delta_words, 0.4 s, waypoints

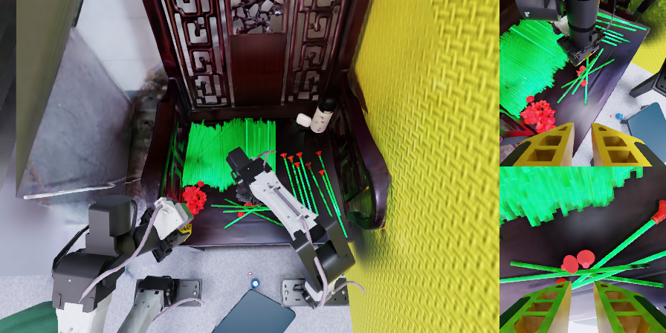R -4 833 212, -1 100 1, 97 1 -23, 18. L -167 625 96, 58 71 39, 58 -2 -81, 13. Camera 906, -2 93 36, 100 2 0

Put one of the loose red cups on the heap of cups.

R right 4 down 12 near 6 tipnear 1 cw 1 tipright 1 close 1 L up 1 tipnear 1 close 1
